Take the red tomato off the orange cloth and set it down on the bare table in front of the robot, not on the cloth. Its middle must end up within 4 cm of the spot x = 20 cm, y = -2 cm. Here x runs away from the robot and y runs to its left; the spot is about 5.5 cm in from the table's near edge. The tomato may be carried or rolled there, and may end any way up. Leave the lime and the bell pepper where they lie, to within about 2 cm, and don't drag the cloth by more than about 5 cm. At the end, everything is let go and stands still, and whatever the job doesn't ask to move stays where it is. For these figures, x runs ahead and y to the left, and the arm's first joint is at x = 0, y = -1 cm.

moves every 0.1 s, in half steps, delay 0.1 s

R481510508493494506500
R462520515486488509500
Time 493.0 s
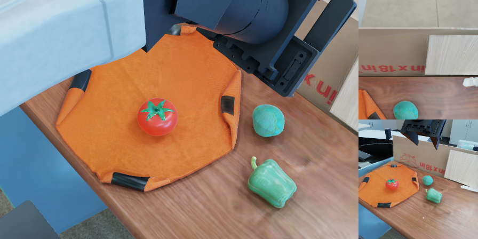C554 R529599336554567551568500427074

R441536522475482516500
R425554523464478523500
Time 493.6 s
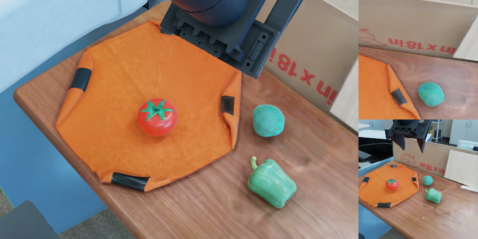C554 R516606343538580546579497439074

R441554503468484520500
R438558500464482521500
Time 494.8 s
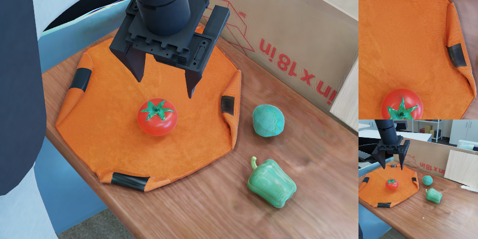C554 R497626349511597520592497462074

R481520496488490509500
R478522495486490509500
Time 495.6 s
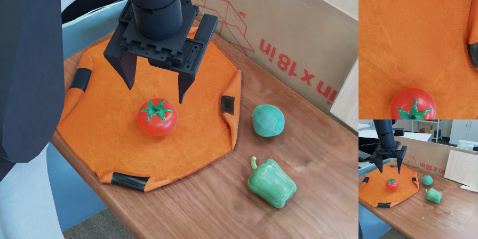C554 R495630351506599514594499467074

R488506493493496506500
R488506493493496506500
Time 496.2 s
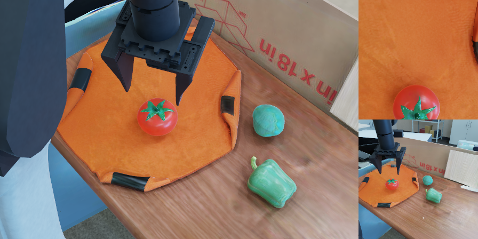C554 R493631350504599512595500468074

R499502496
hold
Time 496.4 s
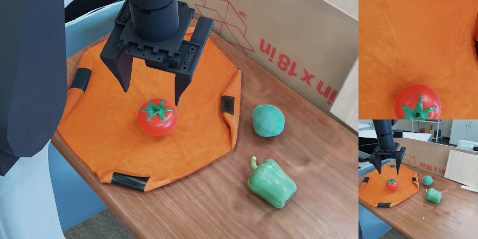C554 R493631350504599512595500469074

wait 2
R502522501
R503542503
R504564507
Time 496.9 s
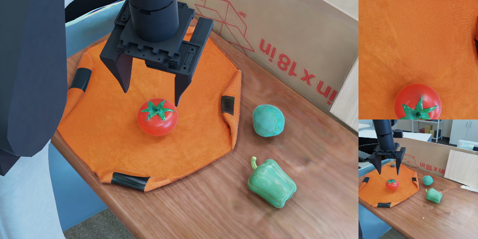C554 R493632350504599511595500469074

R504570509
R508562517
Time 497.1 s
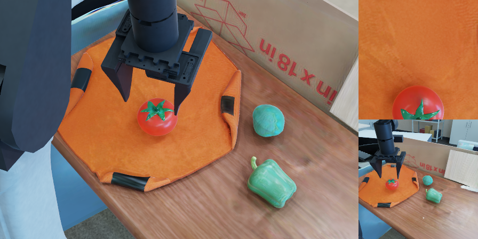C554 R493638349503600508595500469074

R509548521508500498500
R509538522507500496500
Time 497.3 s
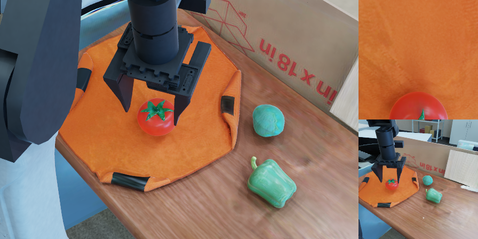C554 R493642349503600508595500469074

R508526517507502496500
R505524513506502499500
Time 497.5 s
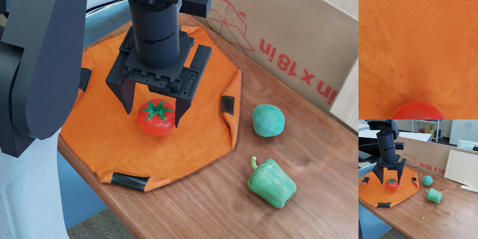C554 R493644350503600509595500469074

R504522509
R504524509
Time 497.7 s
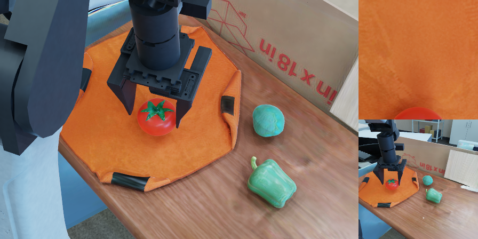C554 R493646351503599510595500469074

R504526507
R504526507
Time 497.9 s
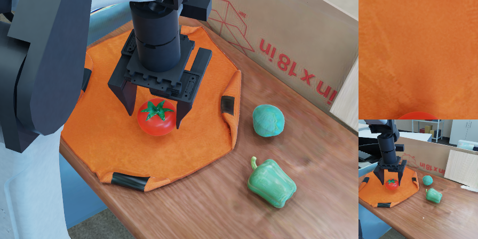C554 R493647351503599510595500469074

R503524505
R503518505
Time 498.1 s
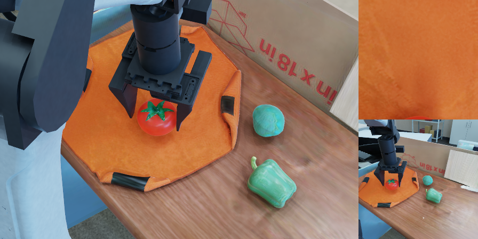C554 R493649351503599510595500469074

R503512505
R503508503
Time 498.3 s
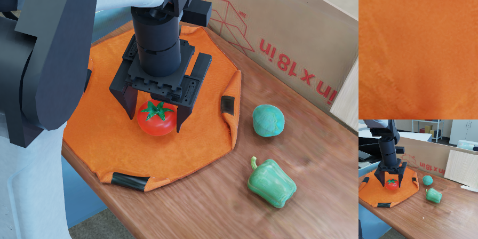C554 R493649351503599510595500469074

R503508503
R502508501501502498494
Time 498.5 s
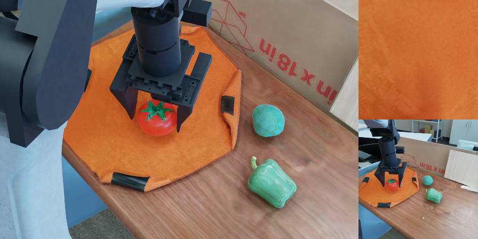C554 R494649352503599510595500469074

R502506501502502500494
R502506500502502500488
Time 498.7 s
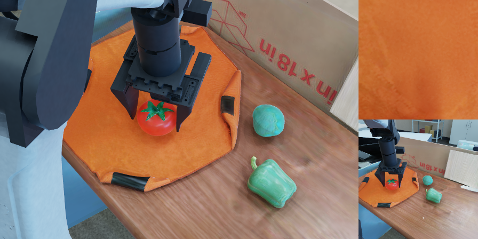C554 R494650352503599511595500469064

R502504501502502500488
R502502501500500500488
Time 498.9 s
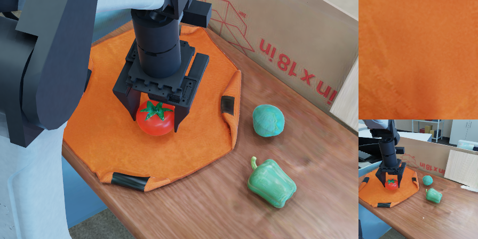C554 R494650352503599511595500469059

R502500501500500498488
R500500502500500498488
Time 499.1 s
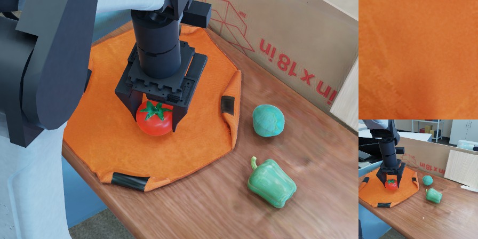C554 R494650352503599511595500469057

R502500501500500498488
R502500501500500500488
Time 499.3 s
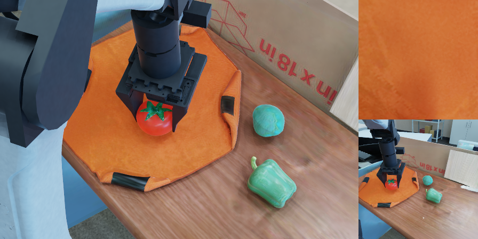C554 R494650352503599511595500469055

R502500501500500500494
R500500502500500500494
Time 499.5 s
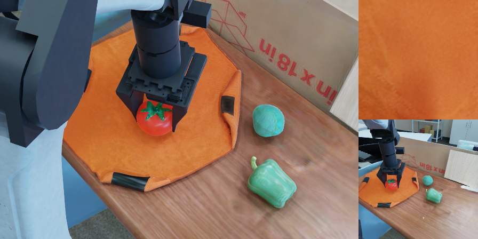C554 R494650352503599511595500469055

R500500502500500500494
R500498502500500500504
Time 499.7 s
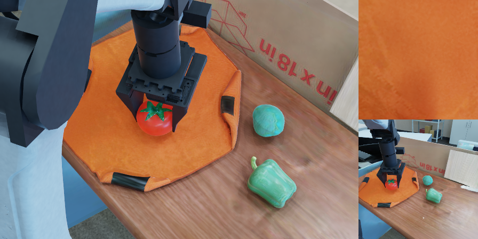C554 R494650352503599511595500469055

R502500500
R500498500
R500478500
R500458500
R507426478500512500500
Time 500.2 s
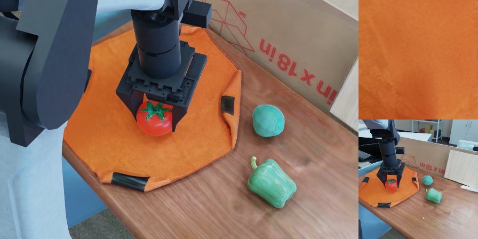C554 R494649352503599511595500469055

R514402454502526500500
R517410422500534500500
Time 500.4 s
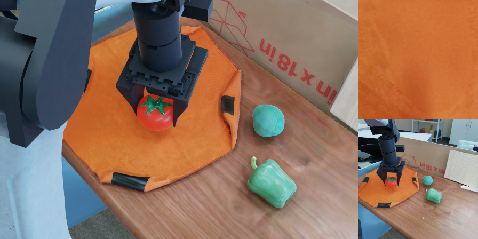C554 R494645351503599510594501466055

R522426407502536500500
R520452399500534500500
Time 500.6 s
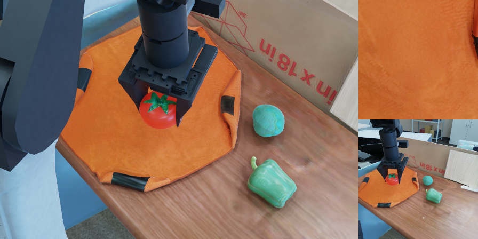C554 R497638346505599514590501457055

R514480390494534501500
R512492391492534502500
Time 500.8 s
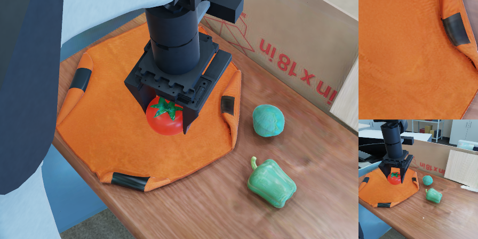C554 R499636338506599512586501449055

R515494396496532501500
R516500400498532499500
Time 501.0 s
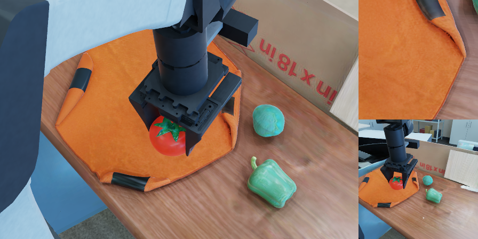C554 R501637330506599510581501441055

R519504403500532498500
R517510406500530498500
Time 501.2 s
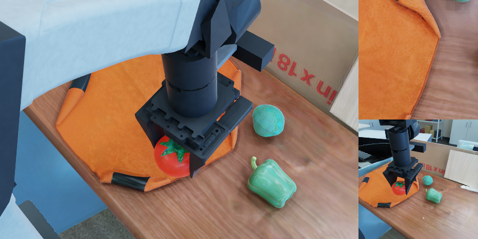C554 R502637323507599509575501434055

R515526425501524498500
R512534446503518495500
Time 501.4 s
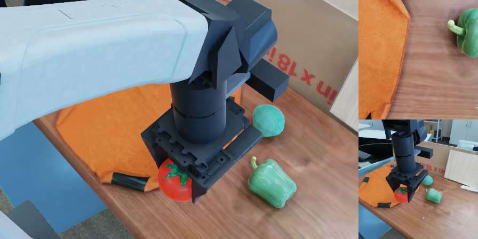C554 R503639315507600507568501427055

R511538467503510495500
R512532479504508493500
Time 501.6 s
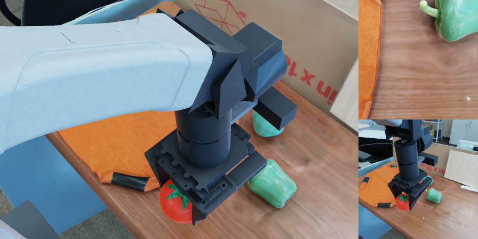C554 R503643311506600506565501424055

R515524484504506493500
R512514491504504493500
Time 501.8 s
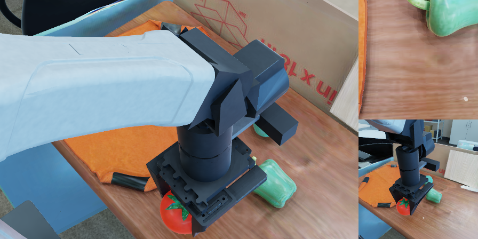C554 R504646310506600506563501422055

R509510494504500493500
R505512497503498495500
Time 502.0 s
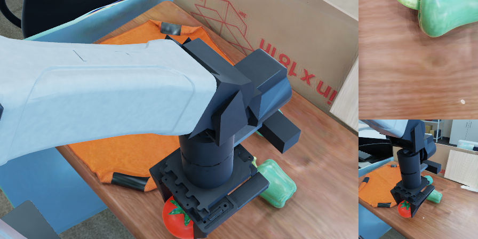C554 R505647310508599507562501422055

R503516495
R501516494
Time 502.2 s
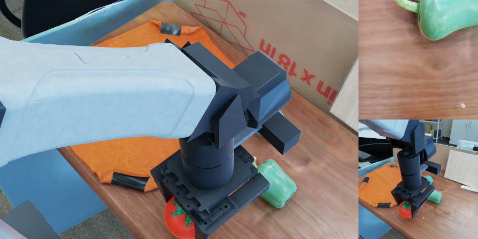C554 R505648310508599508563501422055

R501518494
R499520494
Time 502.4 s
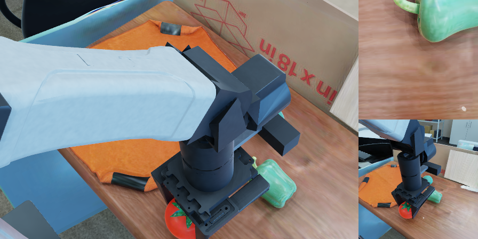C554 R505649310508599508563501422055

R501514494
R501508496
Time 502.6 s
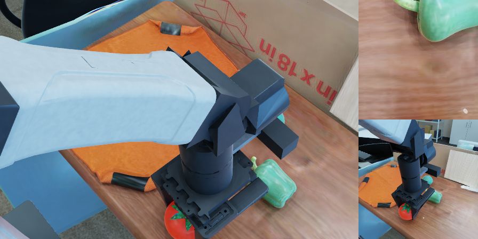C554 R505650310508599507563501422055

R501502496
R501502496
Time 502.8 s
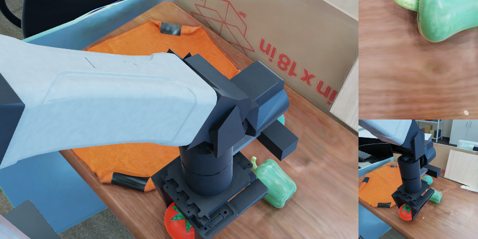C554 R505651310508599508563501422055

R499502496
R499502496
R499502496
R499502496
R499502496
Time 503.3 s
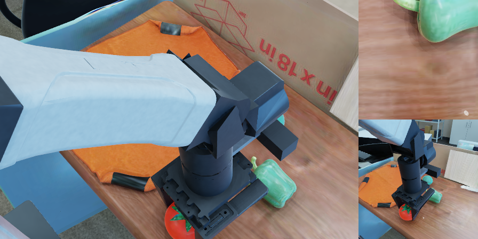C554 R505651310509599508563501422055

R499502496
R499502496500500498519
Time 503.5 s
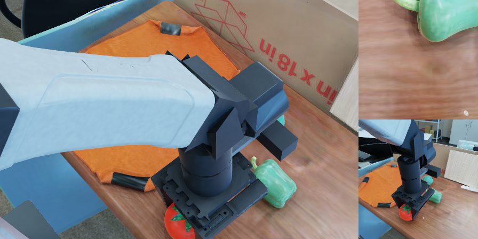C554 R505651310509599508563501422055

R499502496500500498519
R499500496500500500513
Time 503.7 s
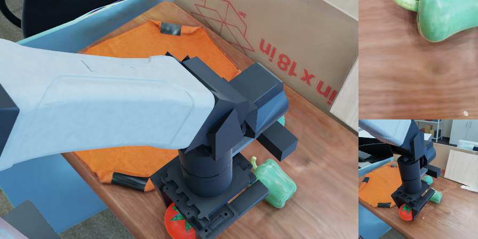C554 R505652309509599508563501422076

R502494500
R504492501
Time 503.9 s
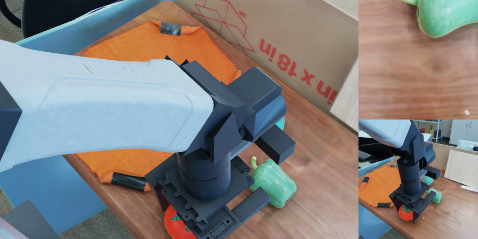C554 R504652309508599508563501422074

R502492501
R502494501
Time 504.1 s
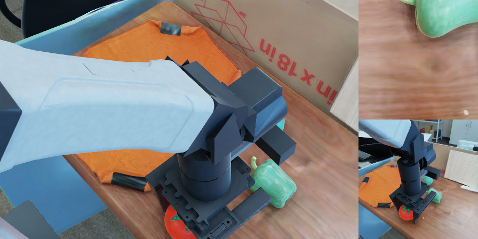C554 R505652309509599508563501422074

R500470500
R498448499
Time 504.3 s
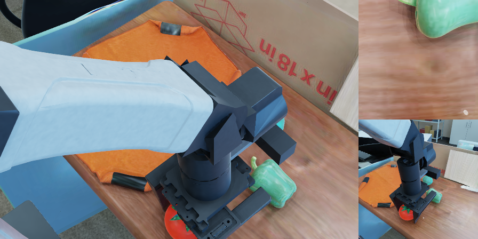C554 R504651309509599508563501422074

R492408494
R487380489
